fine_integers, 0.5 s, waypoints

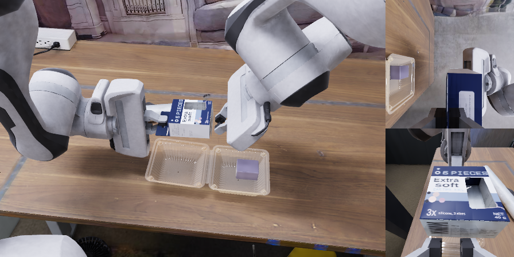R 441 4 197, -2 64 -76, 100 2 -1, 17. L 450 128 176, 0 -100 0, 0 0 100, 2. Camera -114 9 717, 71 7 -70, 10 -99 1
44141,410,19719,-17939,-18242,-6423,1720,44969,12829,17603,15716,-2,-19,228

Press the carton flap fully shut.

45262,1451,19633,-18076,-18218,-6685,1949,44980,12861,17597,15702,3,-26,0
